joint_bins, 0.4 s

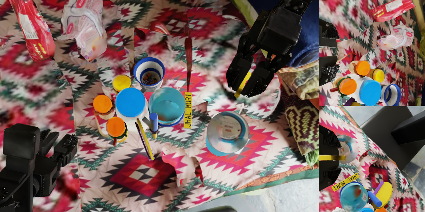R joints -78 -66 72 -105 -22 -7 97, 364 -223 303, -33 32 -89, 69 73 1, 9. L joints -118 87 -137 -150 97 24 46, 367 187 229, 67 -23 -71, -41 -91 -10, 17. Camera 158 6 865, 34 -8 -94, -23 -97 0

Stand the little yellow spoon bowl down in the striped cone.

116 137 144 140 116 133 117 0 128 128 128 128 128 128 128 54
